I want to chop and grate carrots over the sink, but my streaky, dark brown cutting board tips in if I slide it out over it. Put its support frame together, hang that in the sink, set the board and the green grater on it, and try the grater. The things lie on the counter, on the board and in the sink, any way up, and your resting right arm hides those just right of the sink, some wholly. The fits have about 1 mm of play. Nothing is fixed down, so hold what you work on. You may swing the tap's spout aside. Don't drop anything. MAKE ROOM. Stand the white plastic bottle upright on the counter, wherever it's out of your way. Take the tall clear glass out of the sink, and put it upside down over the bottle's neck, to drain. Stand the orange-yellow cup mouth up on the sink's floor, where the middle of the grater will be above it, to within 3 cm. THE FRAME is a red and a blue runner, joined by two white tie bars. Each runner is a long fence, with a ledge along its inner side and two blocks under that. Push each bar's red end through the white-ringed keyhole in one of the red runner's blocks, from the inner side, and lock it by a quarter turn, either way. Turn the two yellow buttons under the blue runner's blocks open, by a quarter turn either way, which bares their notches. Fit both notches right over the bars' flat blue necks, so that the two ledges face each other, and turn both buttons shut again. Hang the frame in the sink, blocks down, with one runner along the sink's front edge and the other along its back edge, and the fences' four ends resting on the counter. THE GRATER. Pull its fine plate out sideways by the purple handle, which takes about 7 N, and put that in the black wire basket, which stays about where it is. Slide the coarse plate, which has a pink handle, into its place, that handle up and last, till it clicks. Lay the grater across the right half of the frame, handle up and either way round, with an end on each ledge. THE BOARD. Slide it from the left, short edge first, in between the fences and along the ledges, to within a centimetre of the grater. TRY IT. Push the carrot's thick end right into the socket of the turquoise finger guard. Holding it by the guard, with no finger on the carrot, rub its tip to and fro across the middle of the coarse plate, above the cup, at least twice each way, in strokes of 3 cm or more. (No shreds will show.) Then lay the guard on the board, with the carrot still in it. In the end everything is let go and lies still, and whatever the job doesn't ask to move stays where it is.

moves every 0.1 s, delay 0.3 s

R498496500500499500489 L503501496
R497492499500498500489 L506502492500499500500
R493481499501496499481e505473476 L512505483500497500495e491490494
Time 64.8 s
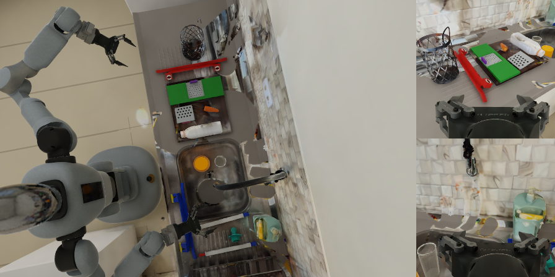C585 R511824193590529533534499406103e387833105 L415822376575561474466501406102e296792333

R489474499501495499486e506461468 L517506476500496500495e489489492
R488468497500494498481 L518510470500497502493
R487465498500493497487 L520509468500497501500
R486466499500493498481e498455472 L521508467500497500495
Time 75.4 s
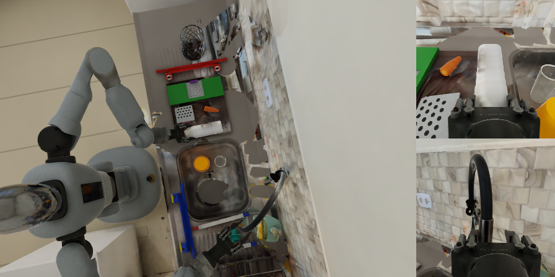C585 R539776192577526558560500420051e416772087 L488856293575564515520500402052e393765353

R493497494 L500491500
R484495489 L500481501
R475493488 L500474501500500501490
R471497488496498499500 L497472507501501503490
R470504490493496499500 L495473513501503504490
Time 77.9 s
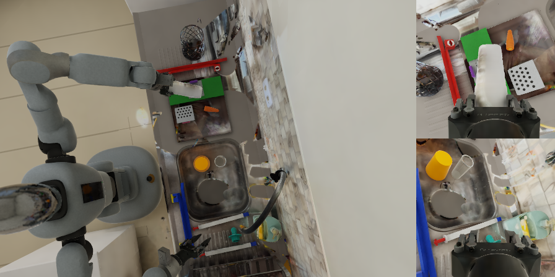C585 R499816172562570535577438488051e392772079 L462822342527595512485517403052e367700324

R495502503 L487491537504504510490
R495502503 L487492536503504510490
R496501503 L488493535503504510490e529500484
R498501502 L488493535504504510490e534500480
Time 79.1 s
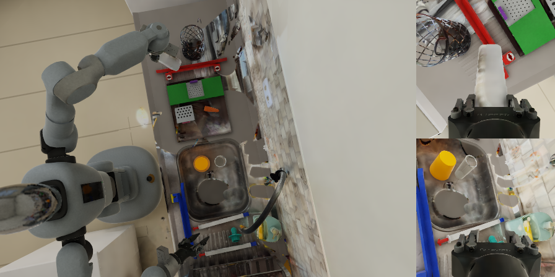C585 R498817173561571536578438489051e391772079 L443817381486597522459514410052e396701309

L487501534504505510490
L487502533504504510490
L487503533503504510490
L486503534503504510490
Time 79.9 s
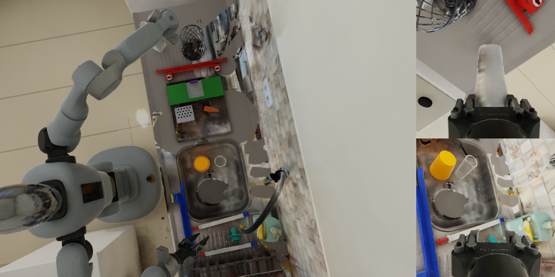C585 R498817173561571536578438489051e391772079 L431819407462586533444507417052e411717316

L493505519502502505490
L496506514502502504490
L497508513501502504490
L497510511501501503490
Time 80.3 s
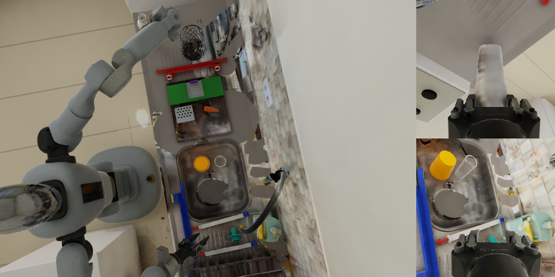C585 R498817173561571536578438489051e391772079 L425823419452579538439501421052e416727321

L499509506
L502508503
L502507501
L501506501
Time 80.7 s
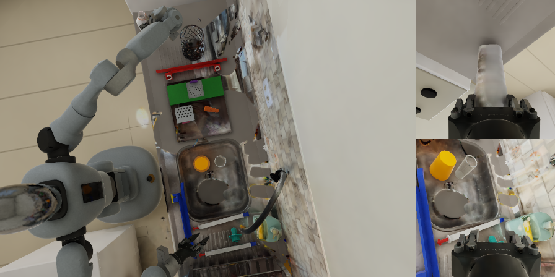C585 R498817173561571536578438489051e391772079 L424826422450577540438500422052e417731323

L502506501
L501506501
L501506500
L502505500
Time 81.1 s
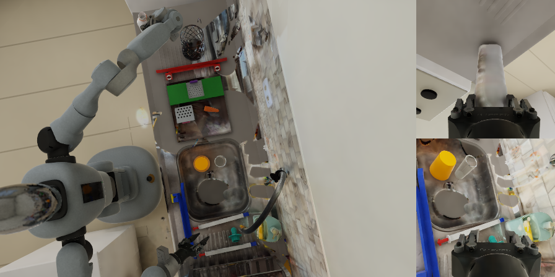C585 R498817173561571536578438489051e391772079 L424829423450577540437500422052e418733323

L501503500
hold
hold
hold
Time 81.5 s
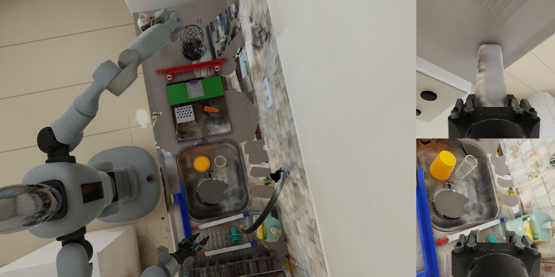C585 R498817173561571536578438489051e391772079 L424831423450577540437500422052e418734324

L501501500500501500538
L501500500500501500538
L500500499500500500532
L501500500500500500514
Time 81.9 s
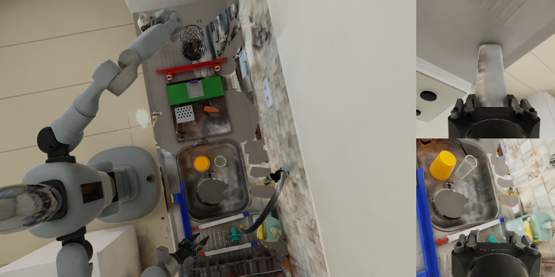C585 R498817173561571536578438489051e391772079 L424831423450577541437500422054e418734324

L501500500
hold
hold
hold
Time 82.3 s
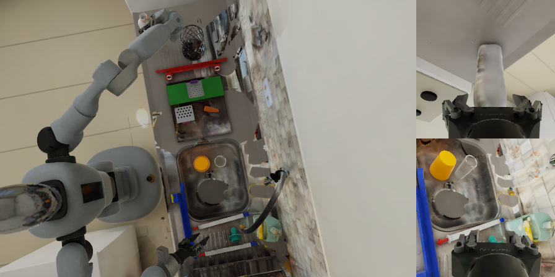C585 R498817173561571536578438489051e391772079 L424831423450577541437500422088e418734324

L503496498
L505492496
L511484492
L515478490
L518476487
L518477485500500498500
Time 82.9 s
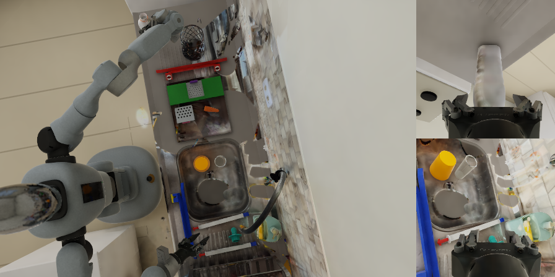C585 R498817173561571536578438489051e391772079 L425830422450577540437500422088e419733323

L517485478499499495500
L516493473498498492500
L515501468496497491500
L514503467496497491500
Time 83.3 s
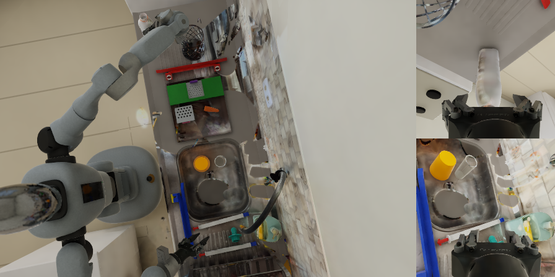C585 R498817173561571536578438489051e391772079 L432821416451578540437501422088e419729318

L515504466496497491500
L515504465496497490500
L514505466497497490500
L513505466497498491500
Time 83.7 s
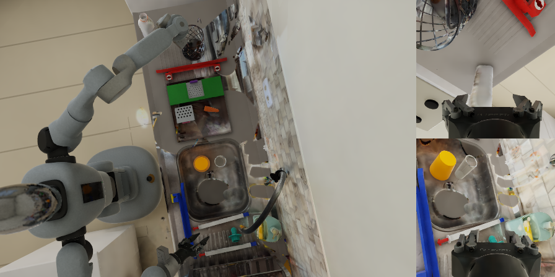C585 R498817173561571536578438489051e391772079 L439821404461585535441505420088e416720314

L514506465496498491500e482482497
L514506465496497490500e482483498
L514507465496497490500
L512507466496498491500
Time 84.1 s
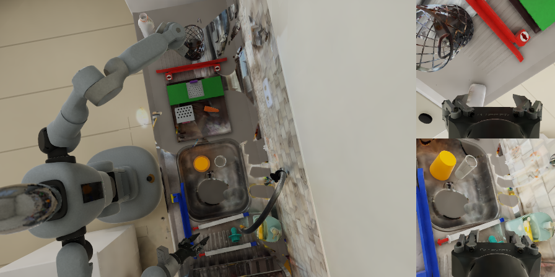C585 R498817173561571536578438489051e391772079 L445823390472591530445510417088e410712311

L514506465496498491500
L513506466496497491500
L513507466496497491500
L513507466496498491500e491489490
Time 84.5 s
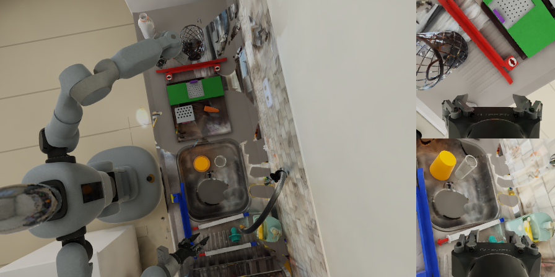C585 R498817173561571536578438489051e391772079 L452825377485596524450513414088e404706309

L513508465496498491500e493490488
L512508467497498491500
L512508467497497491500
L512508465496497491500
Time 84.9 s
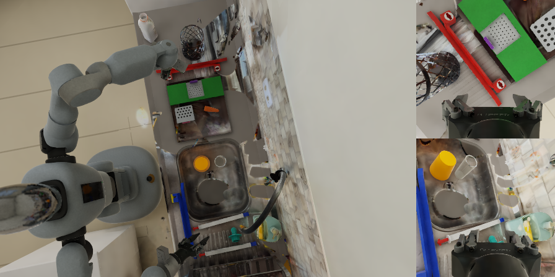C585 R498817173561571536578438489051e391772079 L459827364498598518456515412088e399702308

L512509466496498491500
L512510466496498491500e493495496
L512510465496498491500e495496496
L511509466497498492500
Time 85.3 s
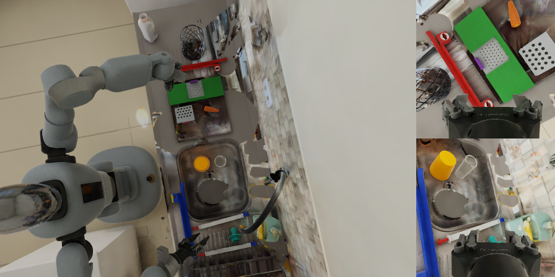C585 R498817173561571536578438489051e391772079 L466830350513598514462518409088e394698306

L512509466497498491500
L512510466496498491500
L511511466496498491500
L512511467496497491500
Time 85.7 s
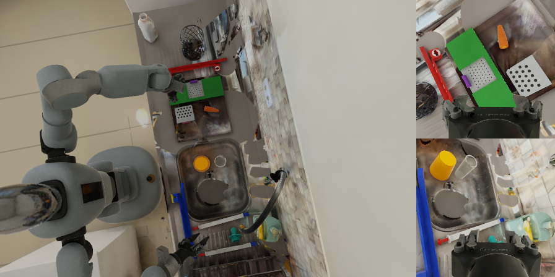C585 R498817173561571536578438489051e391772079 L471833338525596510467518407088e392697306

L511512466496498492500e496506516
L511512466496498492500e498508518
L512513465496498491500
L512513465496498491500
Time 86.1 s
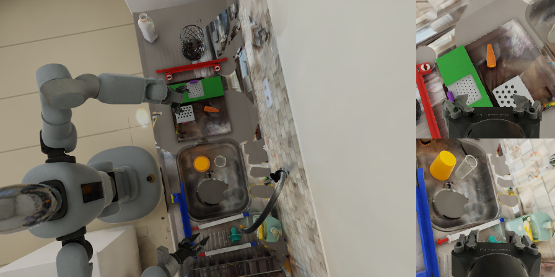C585 R498817173561571536578438489051e391772079 L478837325538592507473518405088e391697307

L510514466496498492500
L510513467496498492500
L511513466497498492500
L511514467497497492500
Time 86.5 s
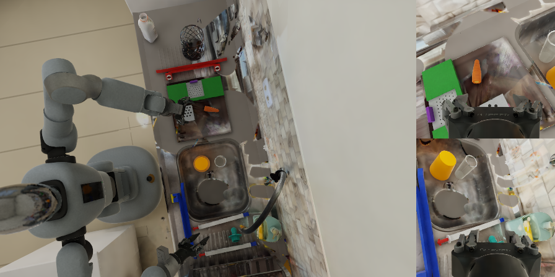C585 R498817173561571536578438489051e391772079 L484841312550586504479516404088e393701312

L511515466496498492500e520519510
L511515467496498492500e521522510
L511514468496498491500
L511514467497498491500
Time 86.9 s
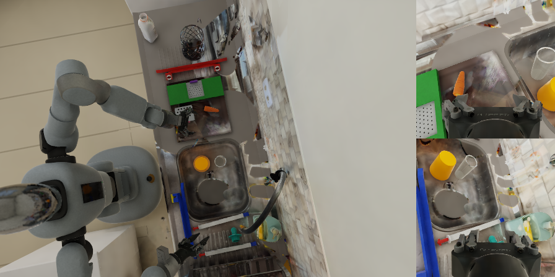C585 R498817173561571536578438489051e391772079 L491845298562578502486514402088e402707313

L510515467497498492500
L511515466496498492500
L512515468497498492500e529532498
L513515469497498492500e528537500
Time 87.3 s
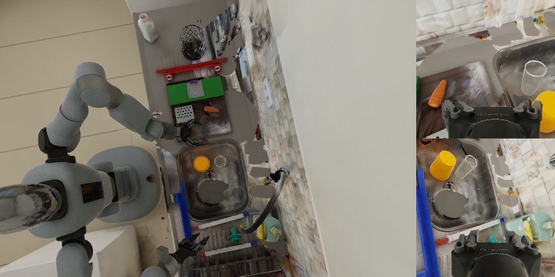C585 R498817173561571536578438489051e391772079 L496849287572570501491511401088e411715314

L514514469496498491500
L515514470497497491500
L514514470497498492500e524542495
L513512473497499493500e518543503
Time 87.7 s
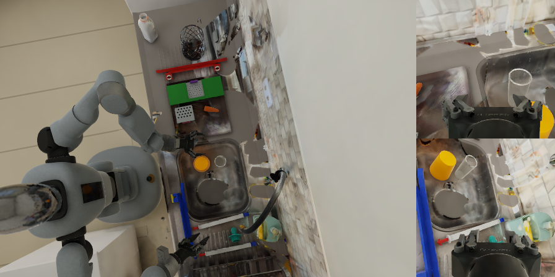C585 R498817173561571536578438489051e391772079 L501855274580560500495507400088e422728312

L509510485498497495500
L508507486499498495500
L508506486499499496500e507527504
L506507489499499497500e503530513
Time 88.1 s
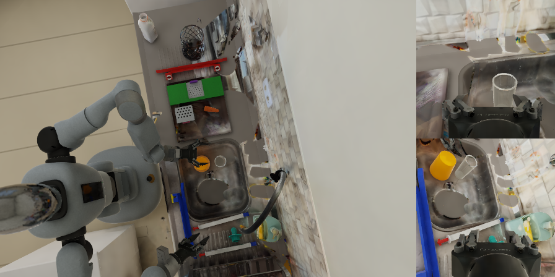C585 R498817173561571536578438489051e391772079 L506860264586551501499504400088e431742309

L505505494498498497500
L504504493
L503503494e499517509
L503502495500500498500e497521515
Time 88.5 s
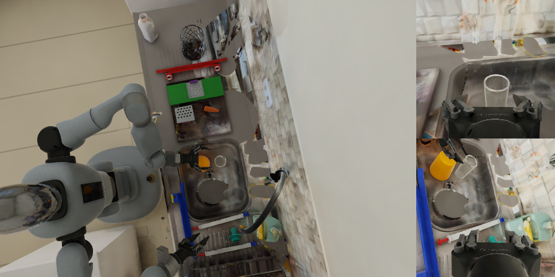C585 R498817173561571536578438489051e391772079 L509862259588547501500502400088e434752309

L502503498
L502504497499499499500
L504502496499499498500e497519509
L502502496e495522514
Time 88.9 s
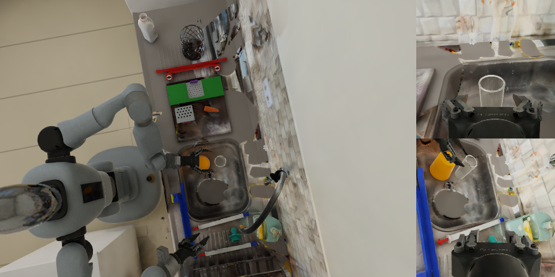C585 R498817173561571536578438489051e391772079 L510863256590544501501501400088e434758312

L500503501
L501500501
hold
hold
